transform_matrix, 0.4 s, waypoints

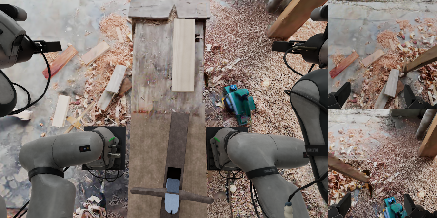R 350 -401 658, 50 -1 -87, -2 -100 0, 89. L 351 400 648, 49 1 -87, 0 -100 -1, 89. Camera 88 9 1175, 9 -1 -100, 0 -100 1
right matrix: 0.865 -0.023 0.501 0.350 -0.020 -1.000 -0.011 -0.401 0.501 0.000 -0.865 0.658; gripper: 0.089
left matrix: 0.870 0.003 0.493 0.351 -0.001 -1.000 0.008 0.400 0.493 -0.007 -0.870 0.648; gripper: 0.089

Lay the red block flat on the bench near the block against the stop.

left matrix: 0.874 -0.012 0.486 0.361 -0.017 -1.000 0.006 0.412 0.486 -0.014 -0.874 0.629
